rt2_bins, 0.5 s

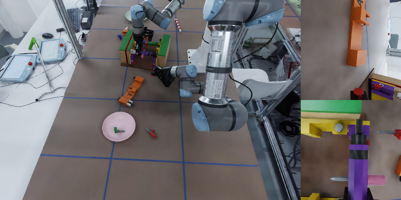R 498 61 134, -3 2 -100, 16 99 1, 31. L 395 203 67, 75 -40 -53, 52 -13 84, 16. Camera 377 1112 1026, 3 -58 -82, -100 -4 0

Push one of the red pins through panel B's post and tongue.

0 128 128 128 128 128 128 255 129 124 128 125 127 130 255
